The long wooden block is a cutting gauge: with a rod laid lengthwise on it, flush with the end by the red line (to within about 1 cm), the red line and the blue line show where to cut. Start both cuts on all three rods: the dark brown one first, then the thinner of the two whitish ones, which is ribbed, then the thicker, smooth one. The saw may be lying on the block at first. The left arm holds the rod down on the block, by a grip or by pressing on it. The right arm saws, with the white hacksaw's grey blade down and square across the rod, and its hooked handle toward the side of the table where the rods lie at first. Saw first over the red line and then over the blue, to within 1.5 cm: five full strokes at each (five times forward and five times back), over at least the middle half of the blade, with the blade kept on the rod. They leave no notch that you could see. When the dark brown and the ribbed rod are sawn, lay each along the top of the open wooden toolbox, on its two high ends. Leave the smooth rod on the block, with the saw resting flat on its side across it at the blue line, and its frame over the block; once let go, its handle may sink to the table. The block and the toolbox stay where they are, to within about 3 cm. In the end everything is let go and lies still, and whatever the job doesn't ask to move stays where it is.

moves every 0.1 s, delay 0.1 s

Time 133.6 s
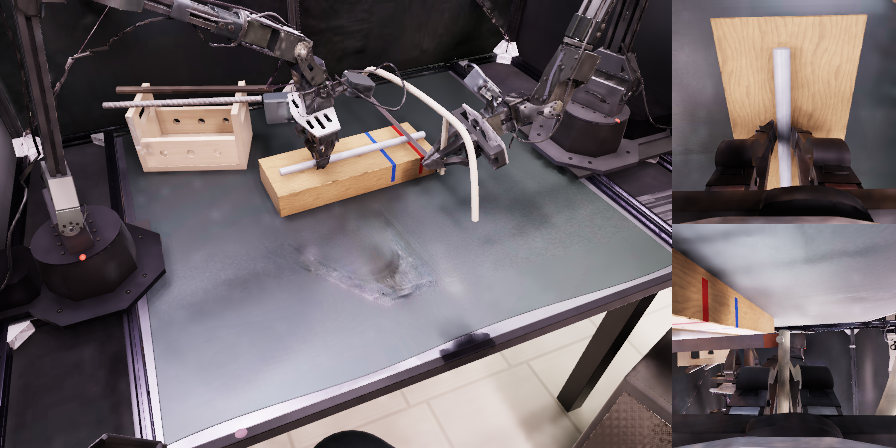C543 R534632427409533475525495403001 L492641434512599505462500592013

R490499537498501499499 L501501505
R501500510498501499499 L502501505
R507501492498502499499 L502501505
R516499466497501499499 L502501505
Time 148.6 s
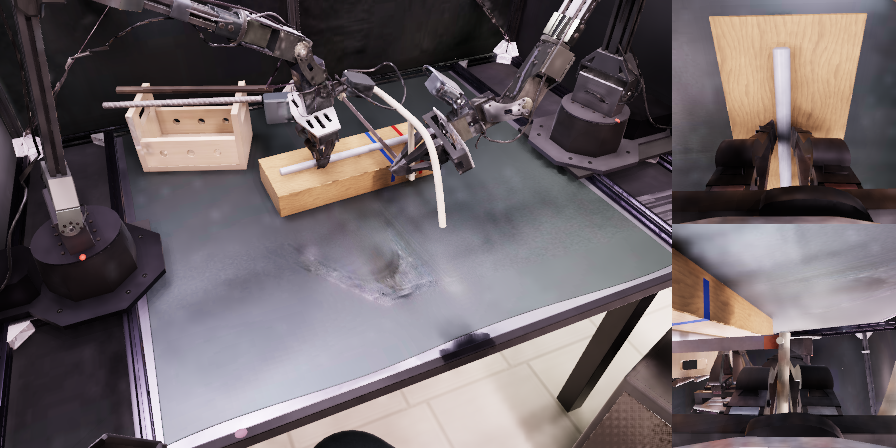C543 R525631408411541478520492402001 L493641434512599505462500592013

R532501429499498500499 L501501504
R526505451501499499499 L501501504
R521507467503498499499 L501501504
R510508493503498499499 L501501503
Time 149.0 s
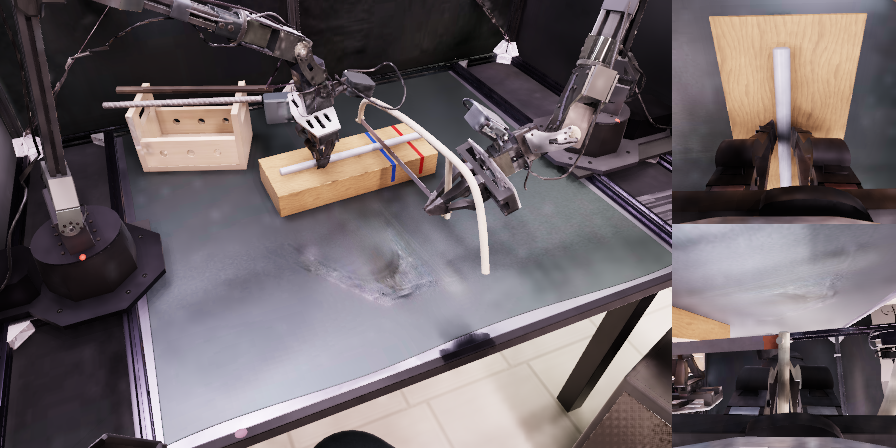C543 R535633389412542477523494403001 L493641434512599505462500592013

R501509512503498499499 L501501503
R490507534503498499499 L501501504
R482505551503498499499 L501501504
R473499567 L501501504
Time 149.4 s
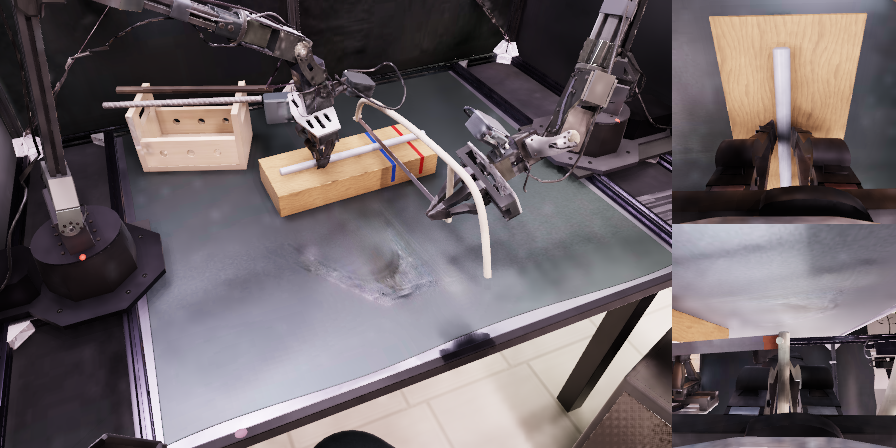C543 R533635394413543475526498404001 L493641434512599505462500592013

R470494573499500501499 L501501504
R472494571 L501501503
R475495566499500500499 L501501503
R484497549499500500499 L501501504
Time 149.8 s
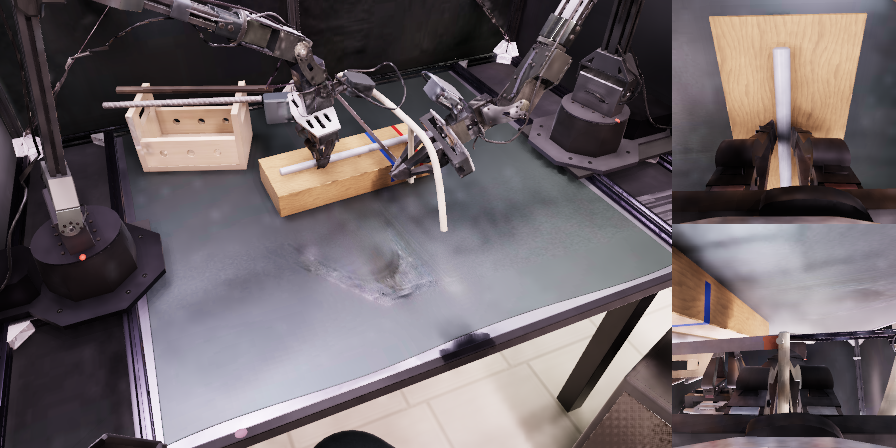C543 R519633421412542476524495403001 L493641434512599505462500592013

R490498535499501499499 L501501504
R498500516 L501501503
R502499504 L501501504
R503499500 L501501504
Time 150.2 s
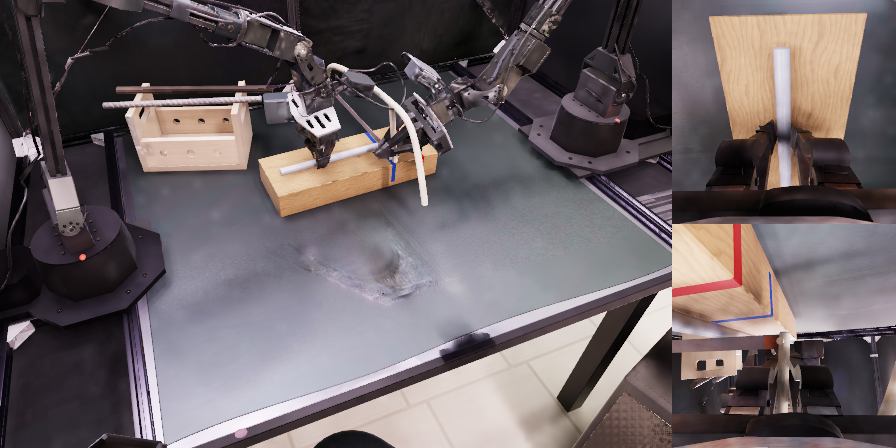C543 R516633430412542477523494403001 L493641434512599505462500592013

R503499500 L502501503
R503499500 L501501504
R503498500 L501501503
R502499500 L501501504
R502500500 L501501503
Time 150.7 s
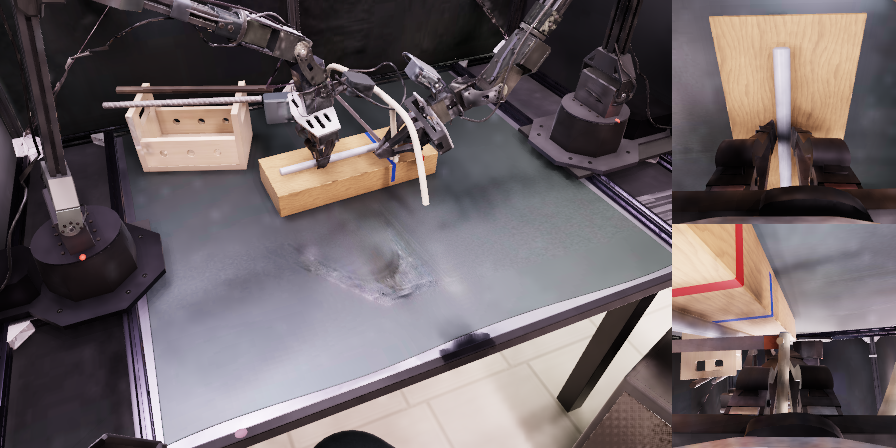C543 R517633430412542477523494403001 L493641434512599505462500592013

L501501504
L501501503
L501501504
L501502503
L501501504
L501501504
R503499493498501502499 L501501503
R506500487497503503499 L501501503
R513498464497502503499 L502501503
R519498446498500502499 L502501503
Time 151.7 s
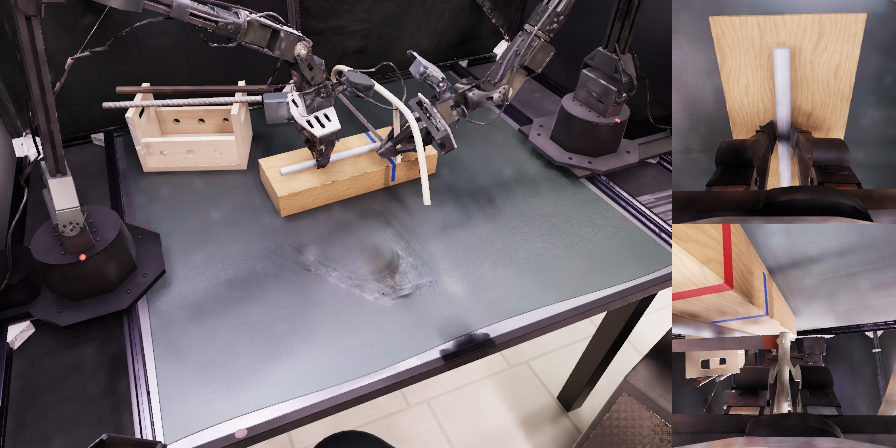C543 R518632428411539479520491402001 L493641434512599505462500592013

R525498428 L501501504
R527498421 L501501504
R528500424499499500499 L502501503
R528503429500499500499 L501501504
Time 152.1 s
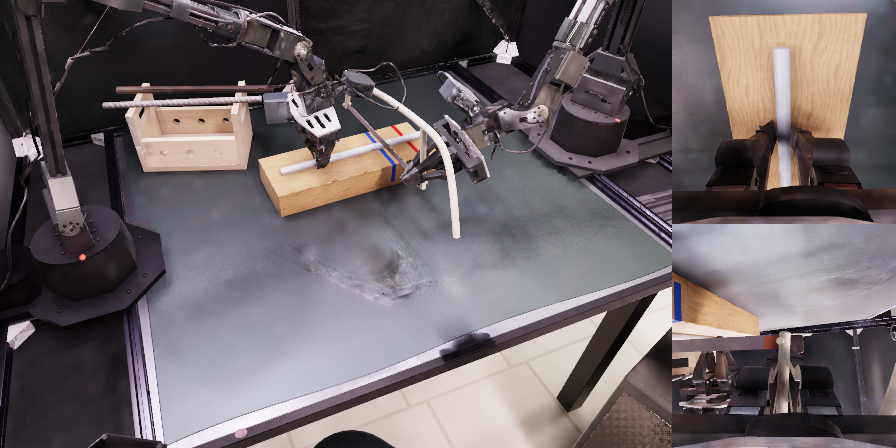C543 R527630405410538477521491403001 L493641434512599505462500592013

R521507451502499500499 L501501503
R517509467503499499499 L501501503
R506511493503499499499 L501501504
R498511510503499499499 L501501503
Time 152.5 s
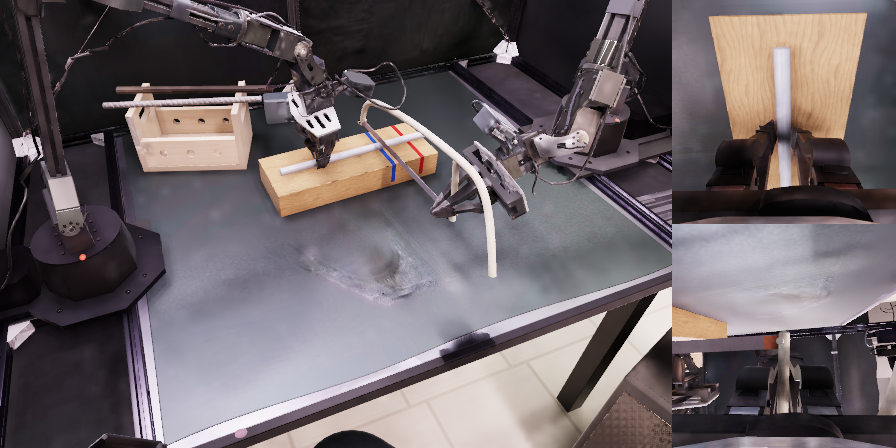C543 R536632389411539476523493403001 L493641434512599505462500592013

R488509532503498499499 L501501503
R480508551503499499499 L502501503
R471502566 L502501503
R467497571500500500499 L501501503
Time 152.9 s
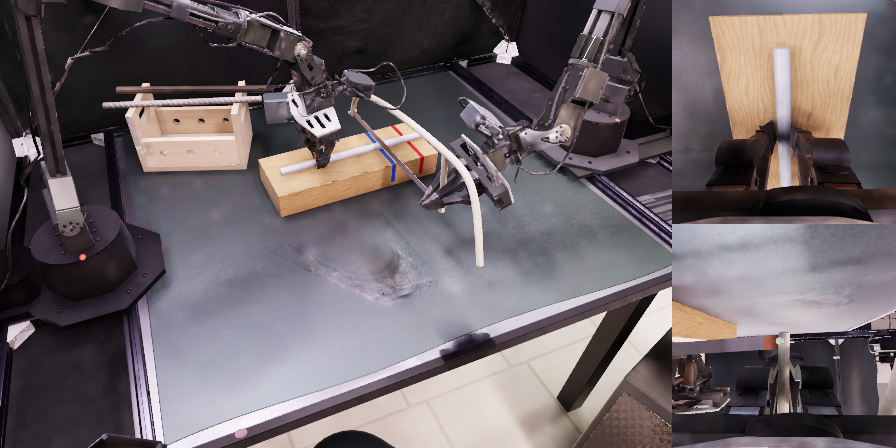C543 R531634400412540475526497404001 L493641434512599505462500592013

R468497569499500501499 L501501504
R470497565 L501501503
R479499549500501500499 L501501503
R487500535500501499499 L502501503
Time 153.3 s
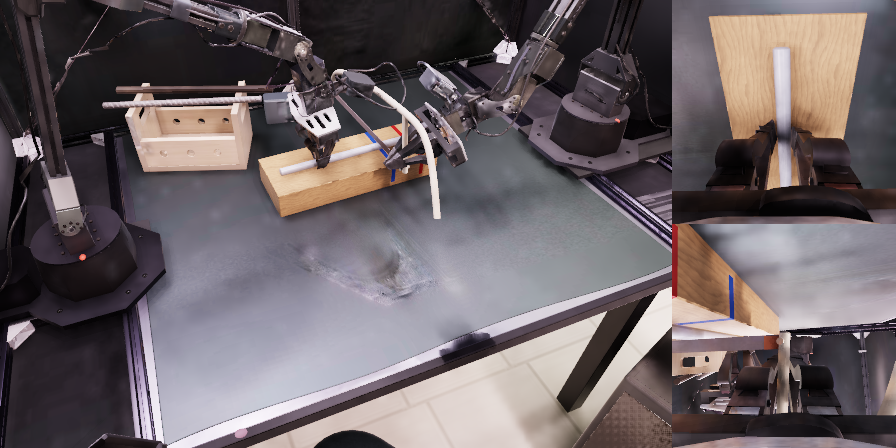C543 R518632427411538477523494403001 L493641434512599505462500592013

R498501508498501499499 L501501503
R504501490498501499499 L501501504
R513499465498501500499 L501501503
R520498444498500500499 L501501504
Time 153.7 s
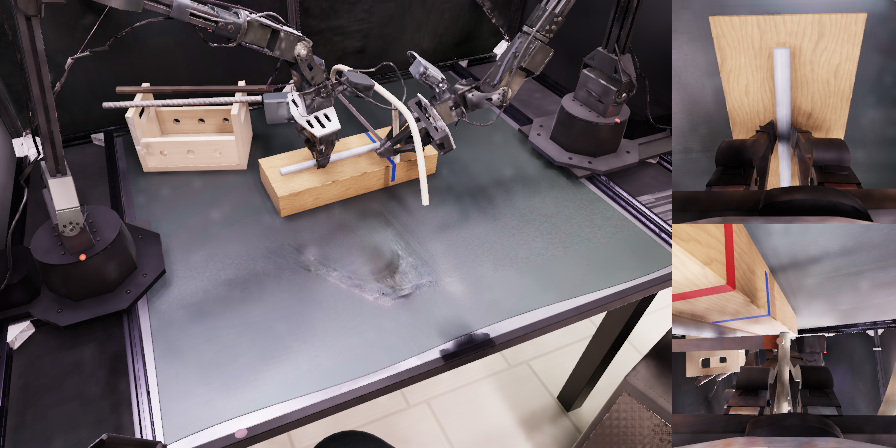C543 R518632428410539479519492402001 L493641434512599505462500592013

R528497425 L501501504
R530496417498498501499 L501501503
R529499422 L501501503
R527502430500499500499 L500502504
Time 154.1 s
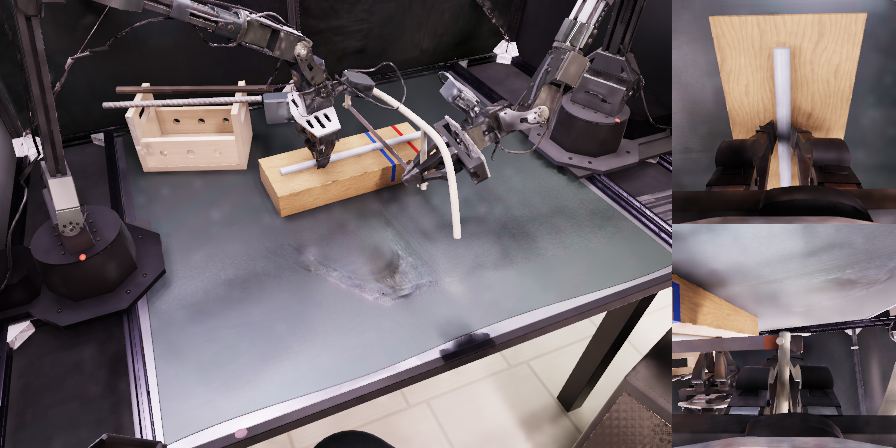C543 R528630405410538477521491403001 L493641434512599505462500592013

R521507451502499499499 L502501503
R516509467503499499499 L502501503
R506511493504499499499 L501501503
R498511510504499499499 L501501504
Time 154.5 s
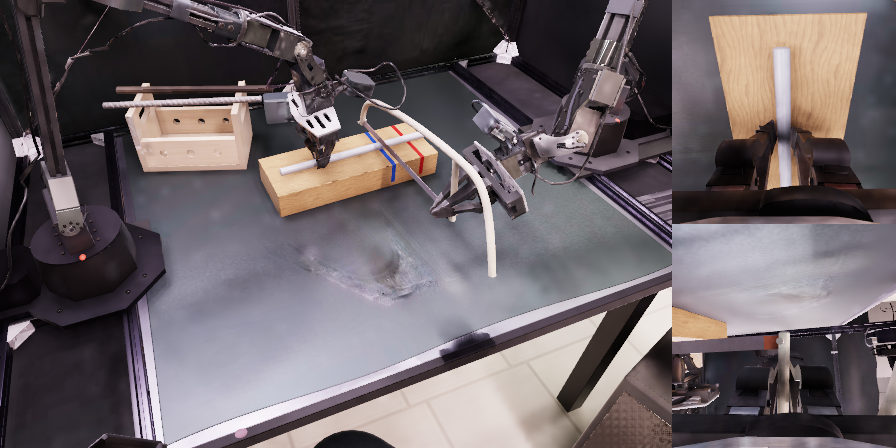C543 R536632389411539476523493403001 L493641434512599505462500592013

R489509532503498499499 L501501503
R480507550 L501501503
R471501565501500500499 L501501504
R467498572 L501501504
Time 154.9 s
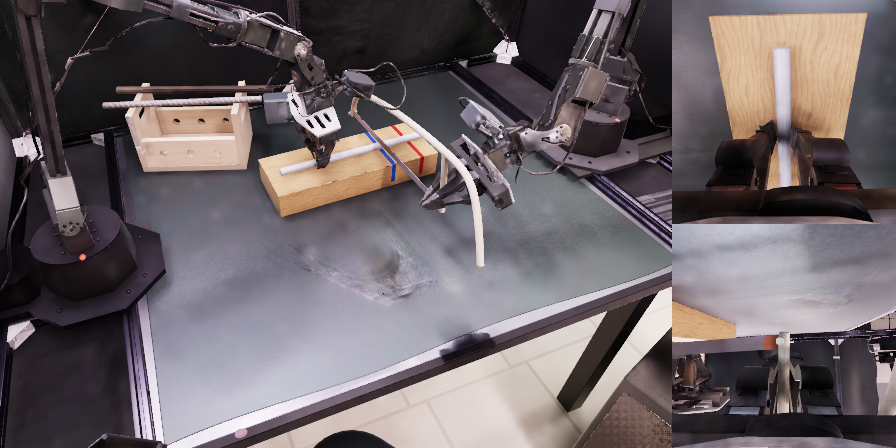C543 R531634400412540475526496404001 L493641434512599505462500592013

R468497569500500500499 L501501504
R470496565499500501499 L501501503
R479499549499501500499 L501501503
R487500535500501499499 L501501504
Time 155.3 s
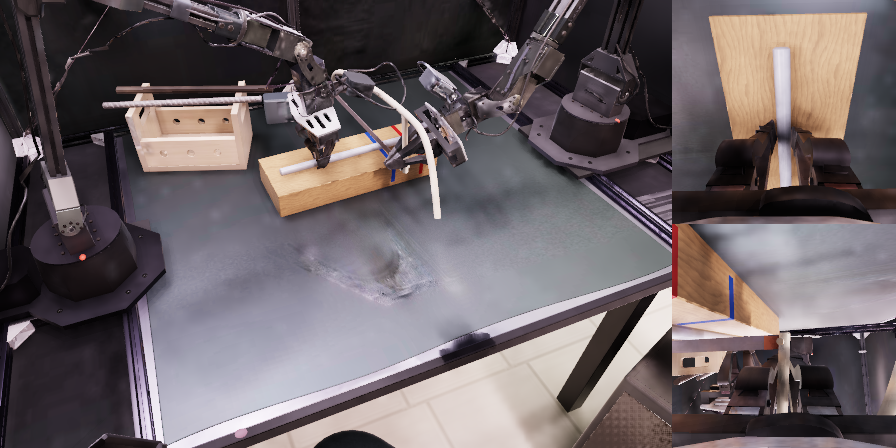C543 R519632424411538476524494403001 L493641434512599505462500592013

R498501508499501499499 L501501504
R505501489498501499499 L501501504
R513499465498501500499 L501501503
R520498445498500500499 L501501504
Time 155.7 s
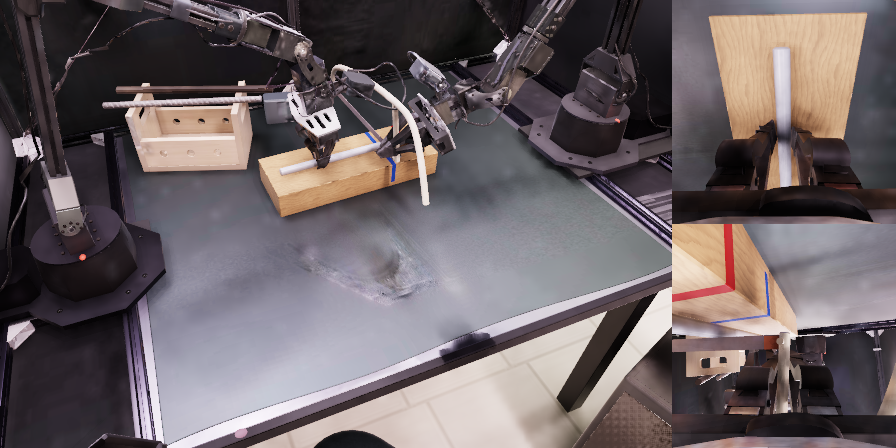C543 R518632428410539480519492402001 L493641434512599505462500592013

R527497425 L501501503
R529496417498498501499 L501501503
R529499422499498501499 L501501504
R528502430 L501501503
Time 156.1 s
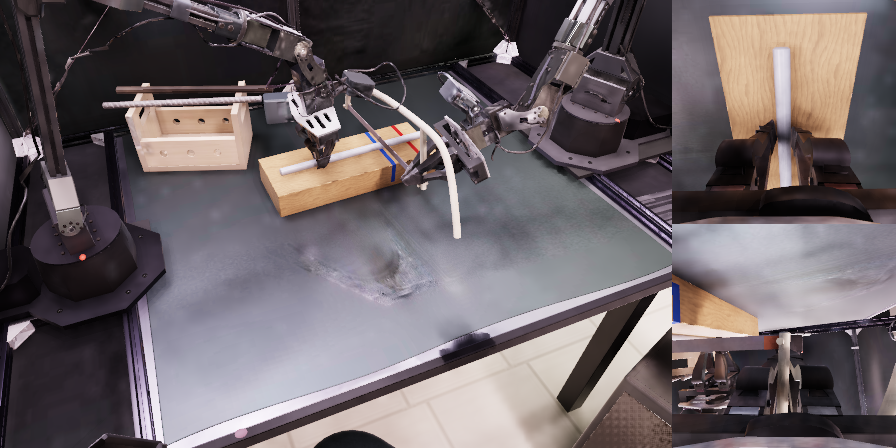C543 R529630401411538476522491403001 L493641434512599505462500592013

R522507451502499499499 L501501504
R517509466503499499499 L501501503
R506511492504499498499 L501501504
R498511511503499499499 L501501503
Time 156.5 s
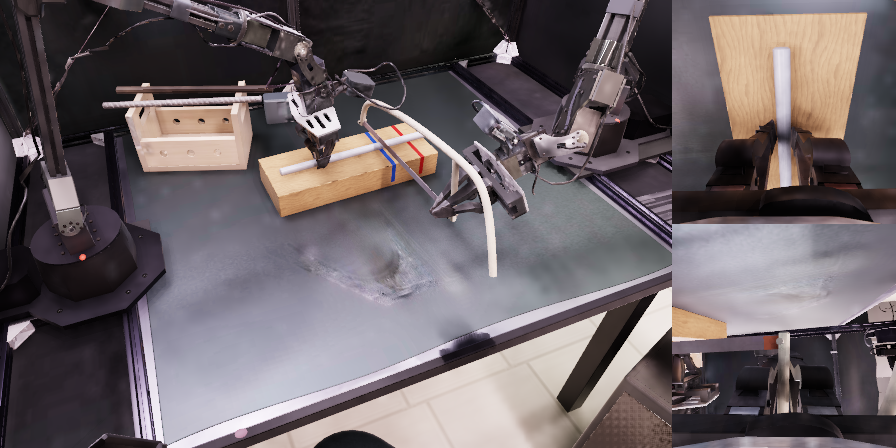C543 R536632389411539476524494403001 L493641434512599505462500592013

R488510533503498499499 L501501503
R480508550503498499499 L501501504
R470501565 L501501504
R467498571500501500499 L500501504
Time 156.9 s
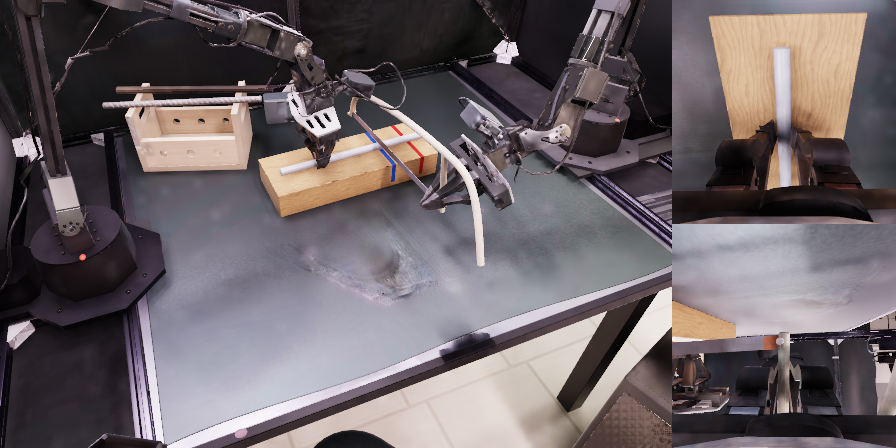C543 R531634400412540474527497404001 L493641434512599505462500592013

R468496569 L501501504
R471497564499500501499 L501501503
R480500549499501500499 L501501503
R487500535499501499499 L501501504
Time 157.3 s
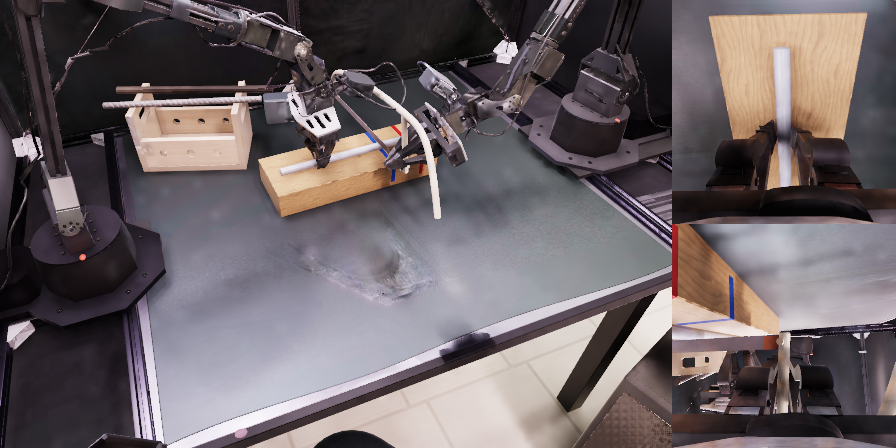C543 R519632424411538476524494403001 L493641434512599505462500592013

R495500515 L501501503
R498500504 L501501503
L501501503
L501501504
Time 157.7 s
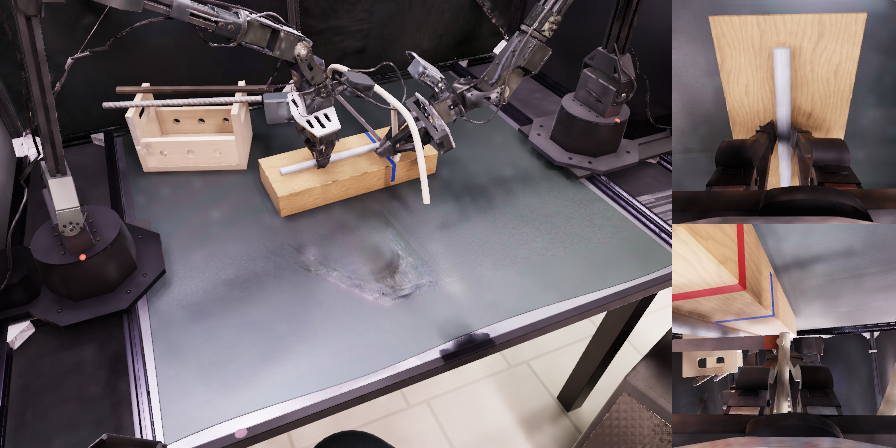C543 R517632430411539476523493403001 L493641434512599505462500592013

L501501503
L501501503
L501501503
L500501504
L501501504
L501501504
L501501503
L501501503
L501501503
L501501504
L501501503
R501500496 L501501503
R503500493 L501501504
R507500483500500502499 L501501504
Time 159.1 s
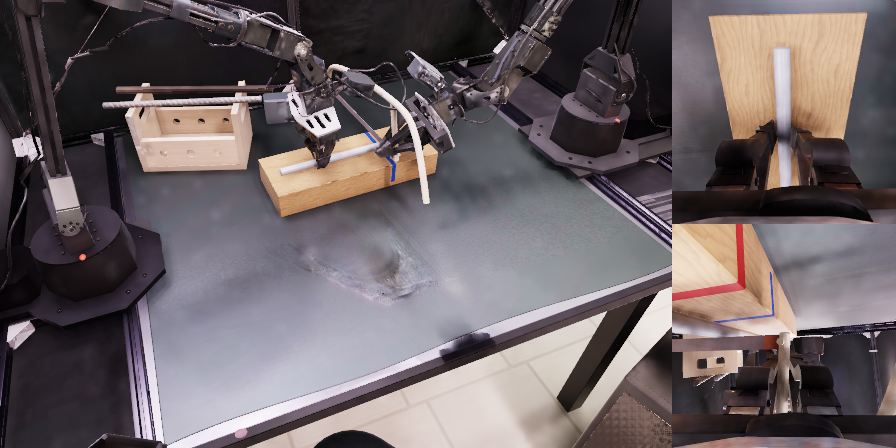C543 R517632430411539477522493403001 L493641434512599505462500592013

R511499473499499504499 L501501503
R515500468499498505499 L501501503
R517504469500499504499 L501501503
R514505479 L501501503
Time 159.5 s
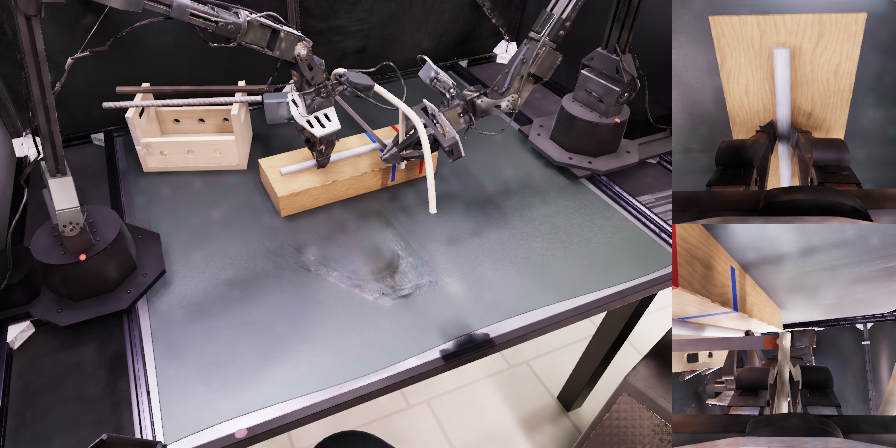C543 R520630420409533475523491403001 L493641434512599505462500592013

R511506487 L501501504
R508506496 L501499504500499499518
R505506501 L501499504500499499518
R504505501 L500494503500499499514
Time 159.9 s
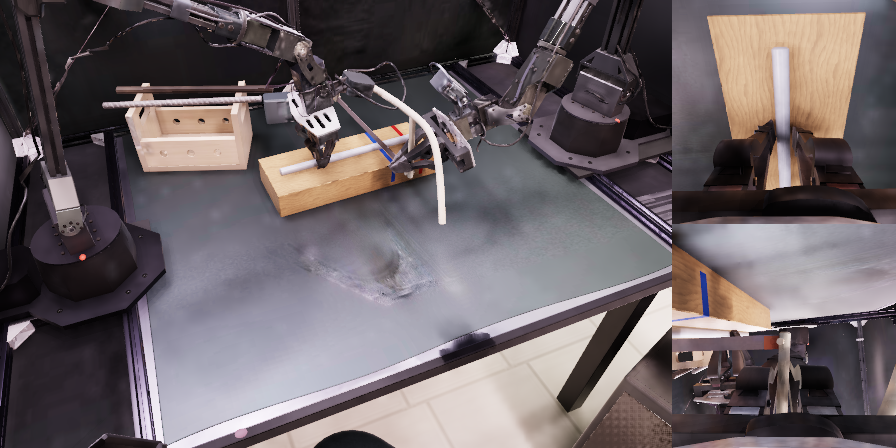C543 R522630417408532476523491403001 L492641436512599506460499592028

R504505501 L501488498
R504505500 L495476495
R504505500 L491463494
R505506500502497498499 L479448490501500497500
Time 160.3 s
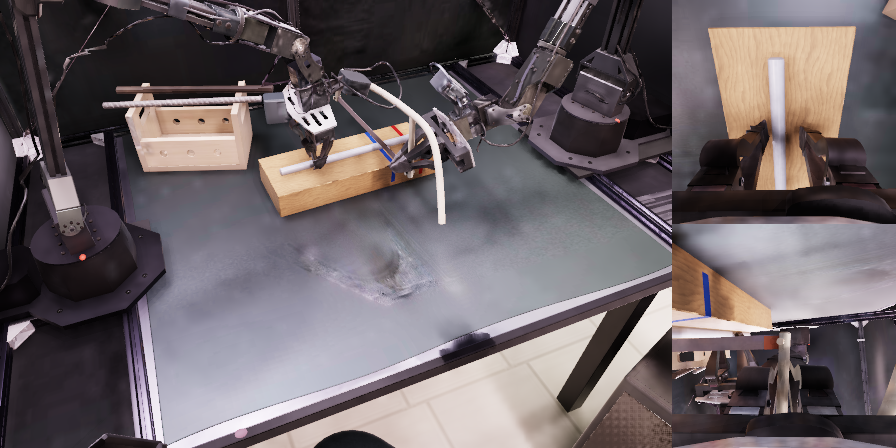C543 R522631417409532476523491403001 L490639434510599504461500592029

R505504500502496498499 L469442485501500497500
R507503501502494495499 L457444483501500497500
R509503503502492493499 L451449482501499497500
R511502505504490489499 L452458483501498497500
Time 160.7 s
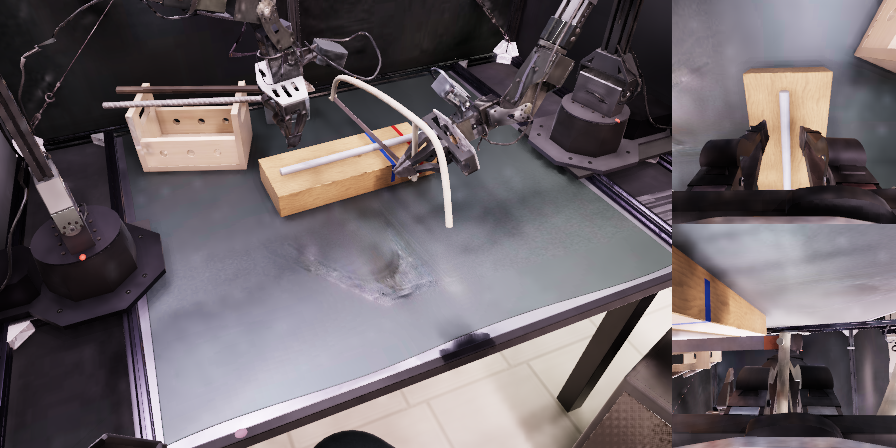C543 R524632416412536471529495405001 L478623427510599504462500592029

R513504505507488485499 L455465484501499497500
R511506505510490481499 L463473487
R507506505512493478499 L470478490
R502507504513498476499 L480485494
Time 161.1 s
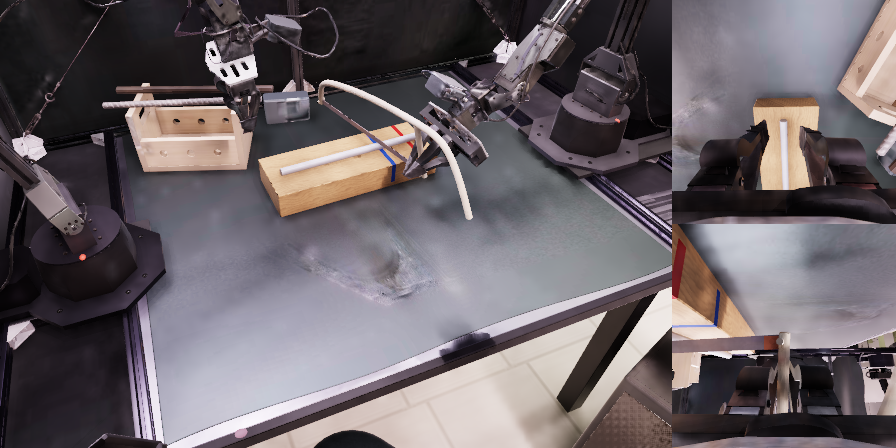C543 R528635416425555463543498410001 L463612421511599505462500592029

R498507504515502476499 L487489496
R493507502514507477499 L494492499
R490508501514511477499 L498494501
R486508499513515479499 L500496502
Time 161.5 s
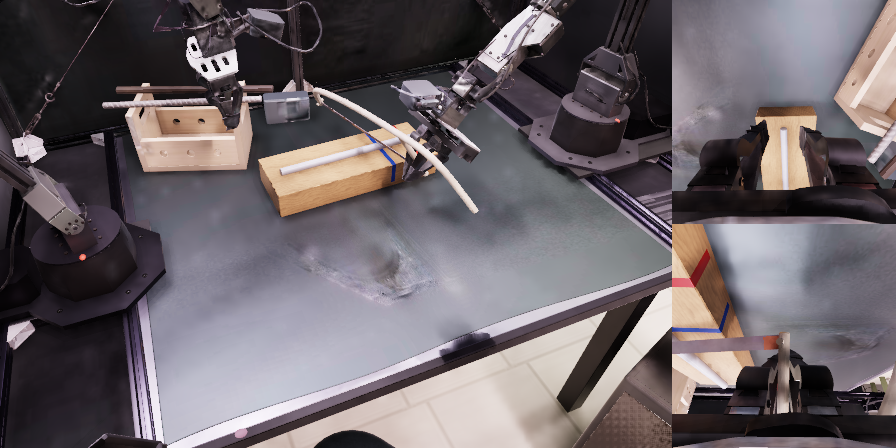C543 R528637417444579476542502409001 L458610419511599505462500592029

R482508499512519480499 L501496502
R487510501514516480499 L501495502
R493512503515511479499 L500496503
R500513504517507478499 L501496502
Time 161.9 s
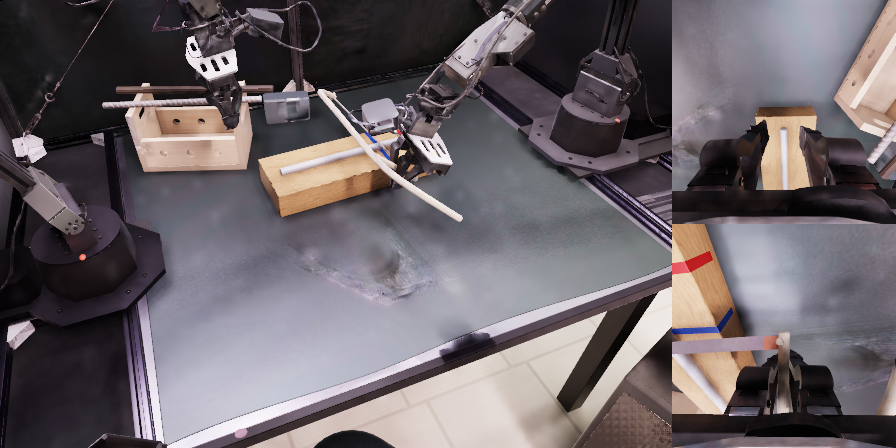C543 R523642416463593499529510405001 L458610419512599505461500592029

R503514505518506478499 L501497501
R504512505517505481499 L501498501
R504510506515506483499 L502498501
R504507505513506485499 L501499501
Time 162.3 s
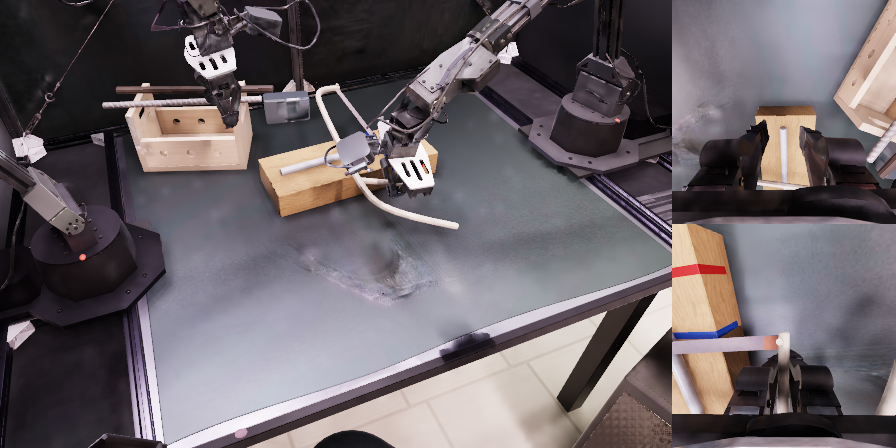C543 R524648417487597521530524407001 L458609419512599505461500592029

R503505505511506486499
R503501503508505489499 L501498501
R503499503506505491499
R502497503504504494499
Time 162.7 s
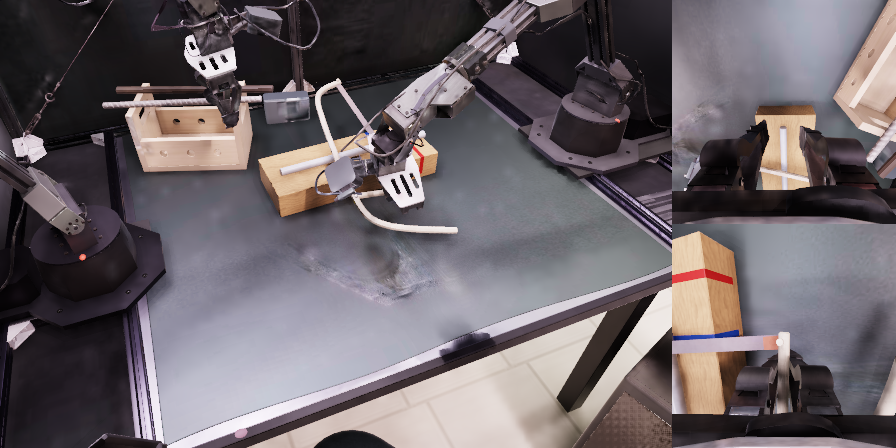C543 R525651419505594534532531410001 L458609419513599505461500592029

R501496502503504496499
R500495502501504498499
R499494502501504500499
R500495501500504501499
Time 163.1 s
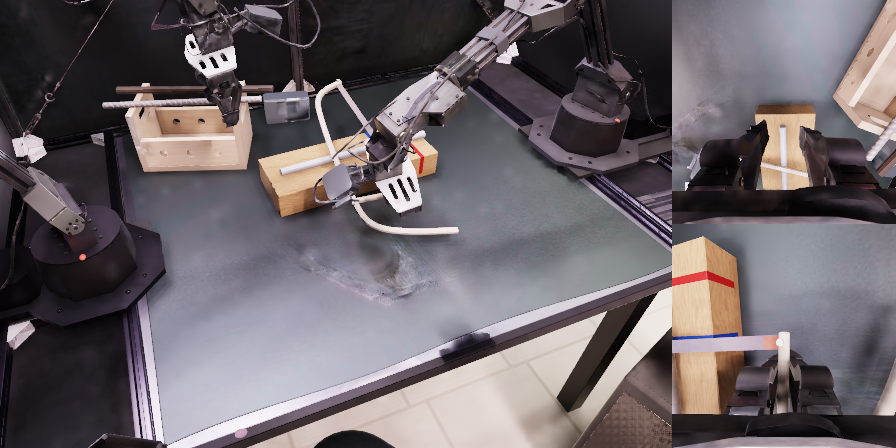C543 R526652419509593536533532411001 L458609419513599505461500592029

R499494502500503501499
R499495502500503501499
R499495501
R499496502
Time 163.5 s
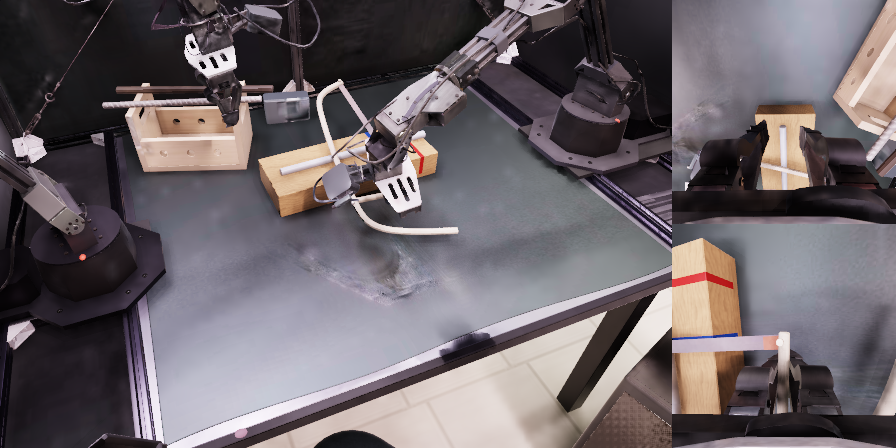C543 R526651419509593536532531410001 L458609419513599505461500592029

R499496502
R499497501
R499497501
R500497501
R499497502
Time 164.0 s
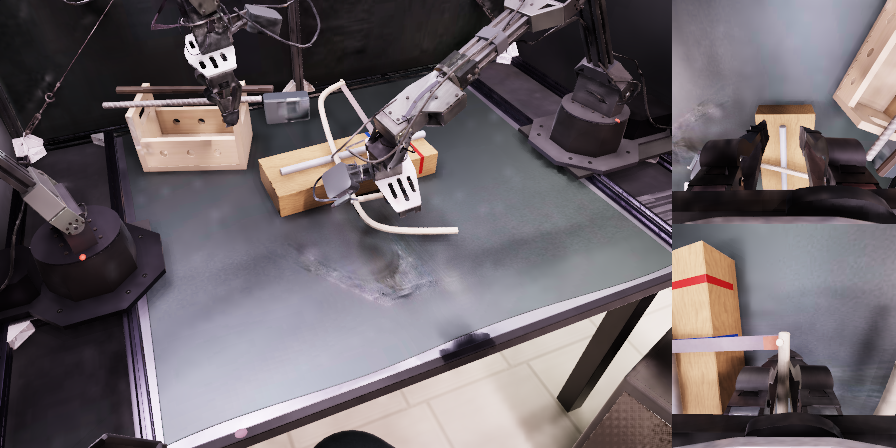C543 R526651419509593536531532410001 L458609419513599505461500592029

R499498501
hold
hold
hold
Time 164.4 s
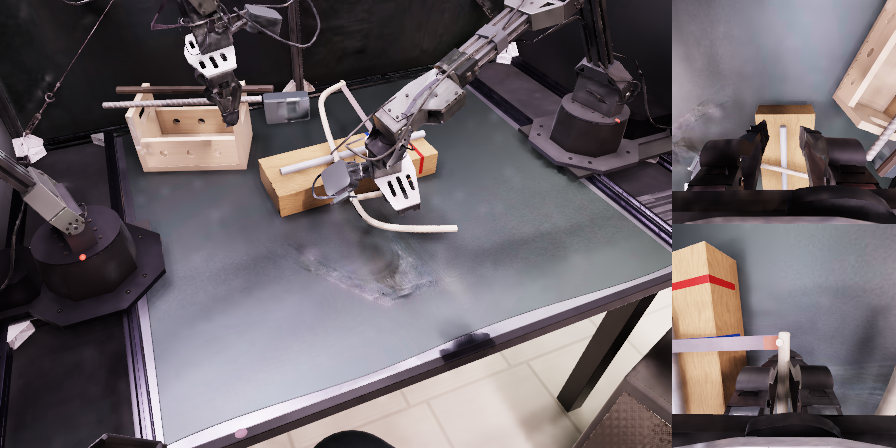C543 R526651419509593536530532410001 L458609419513599505461500592029

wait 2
R500500500500500499534
R500500500500500500534
R500501499500500500524
R500502498500499500505
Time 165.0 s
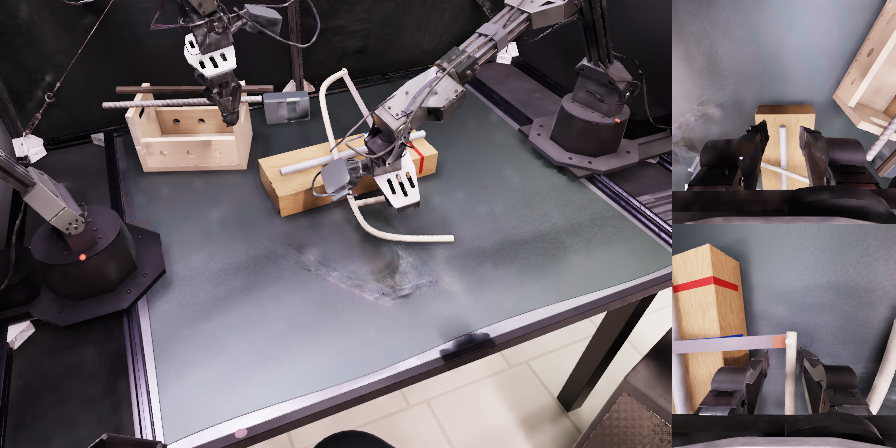C543 R526650419509593536530532410032 L458609419513599505461500592029

R501503498
R501503499
R501503499
R501499498
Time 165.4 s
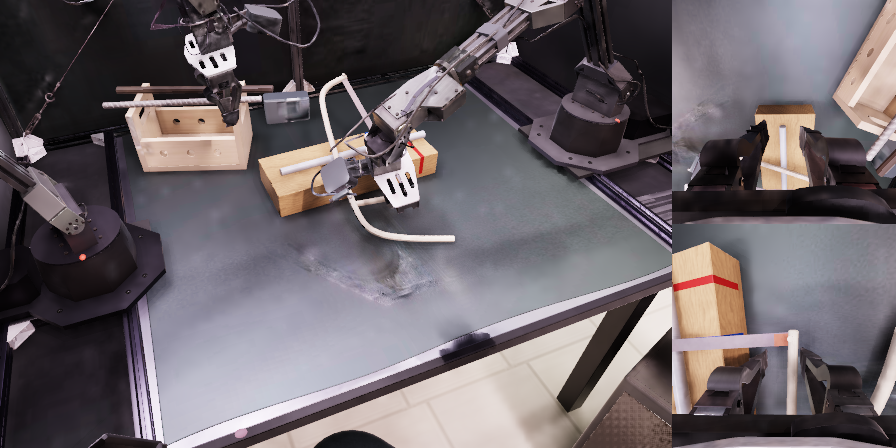C543 R525650419509593536529532410034 L458609419513599505461500592029

R500496497
R499487493
R499479490
R500467488
R501457486
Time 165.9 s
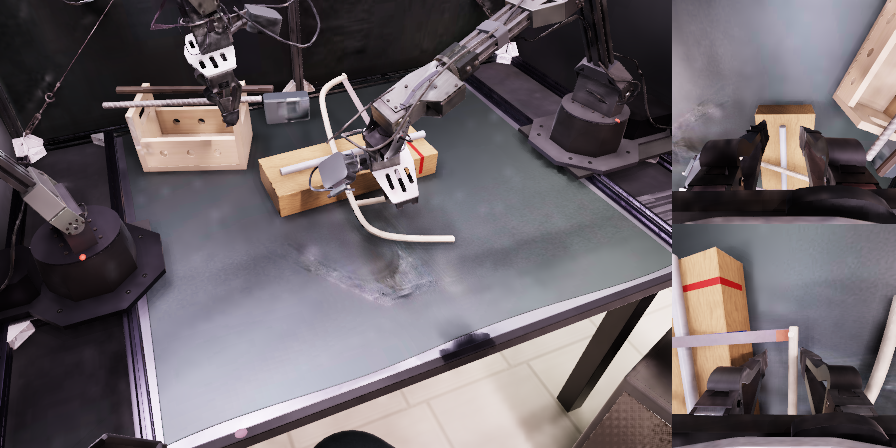C543 R525644418510593537529532410034 L458609419513599505461500592029

R507450493495499511500
R514448499491499521500
R519457509490499524500
R523469515491499521500
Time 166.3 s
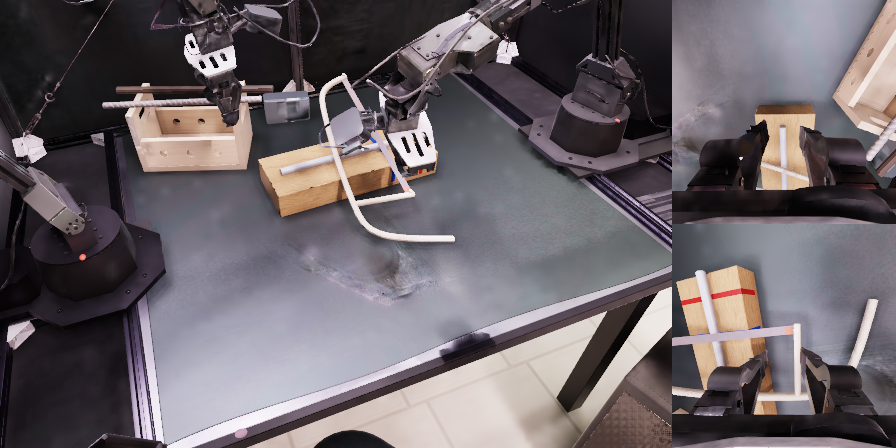C543 R529626417492596528523529407034 L458609419513599505461500592029

R522482517494499513500
R520489517497499507500
R515496512
R510499508
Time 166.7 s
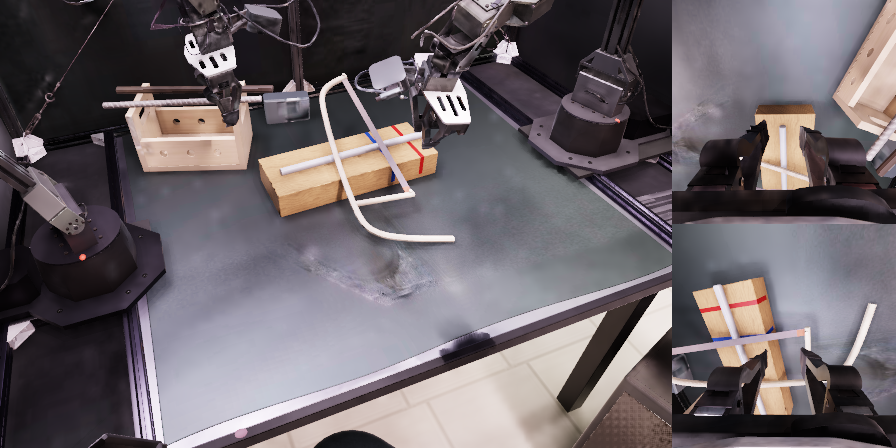C543 R535620422479595522520526406034 L458609419513599505461500592029

R506503505
R503504503
R502505502
R501504501
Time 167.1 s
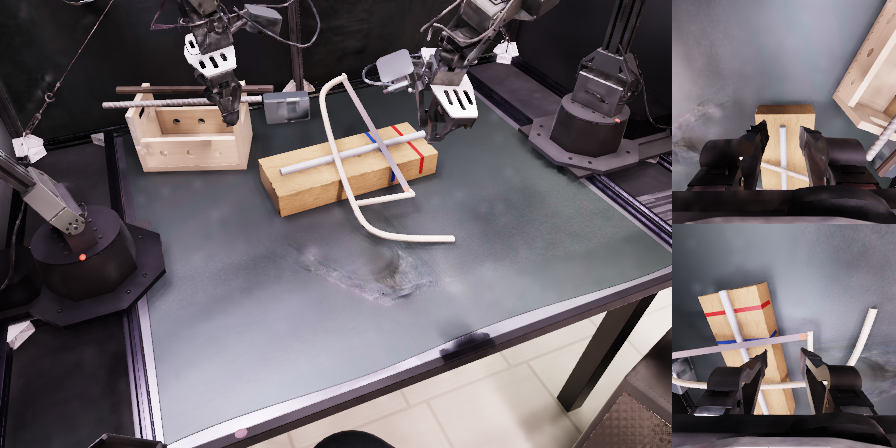C543 R536619424479595522520526406034 L458609419513599505461500592029

R501504501
R501504502
R501504501
R500504501
R500503501
R500503501
R500502500
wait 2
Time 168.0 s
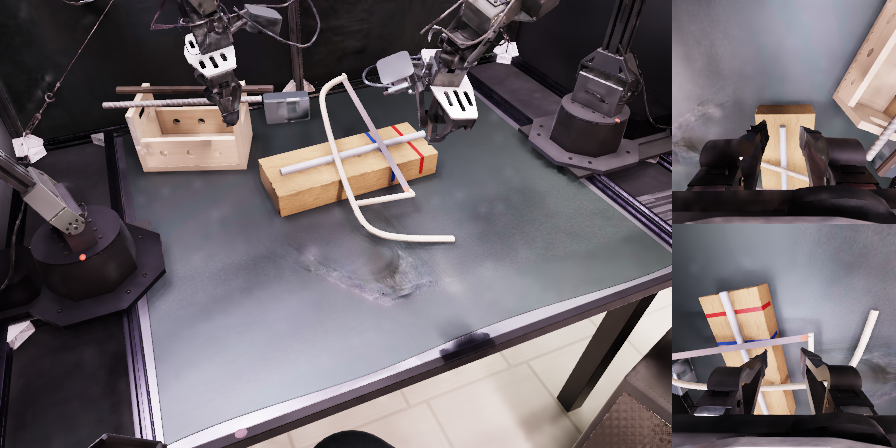C543 R537620424479595522520526406034 L458609419513599505461500592029

hold
hold
hold
hold
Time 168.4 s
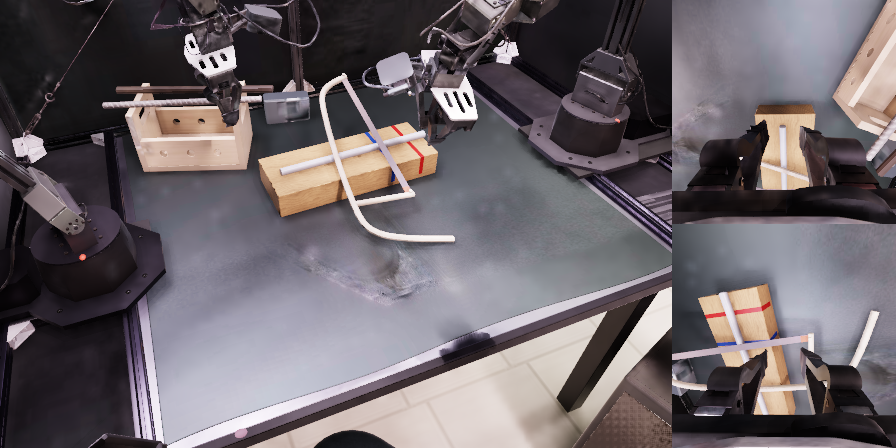C543 R537620424479595522520527406034 L458609419513599505461500592029

hold
hold
hold
hold
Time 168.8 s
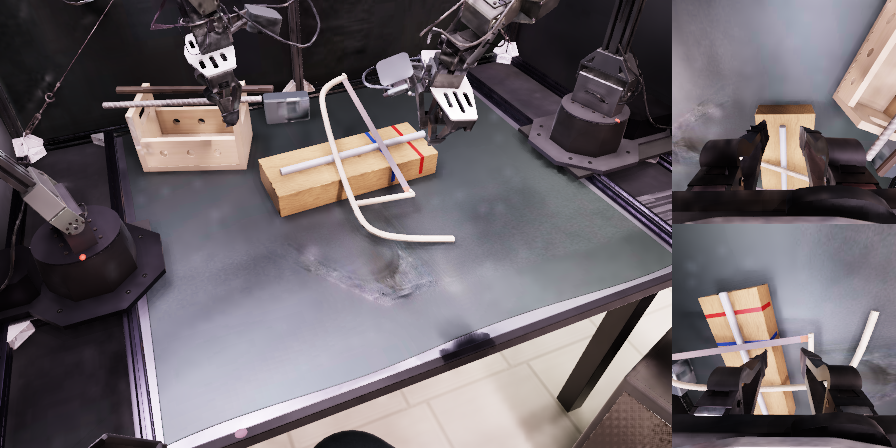C543 R537620424479595522520527406034 L458609419513599505461500592029

hold
hold
hold
hold
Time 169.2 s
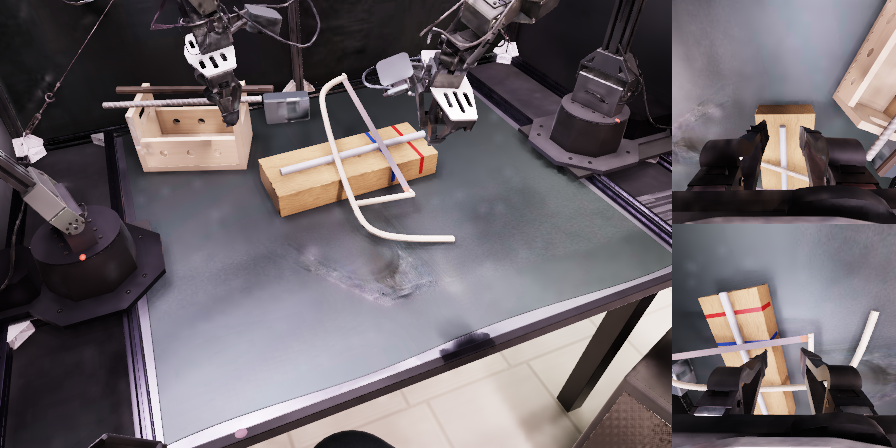C543 R537620424479595522520527406034 L458609419513599505461500592029

done
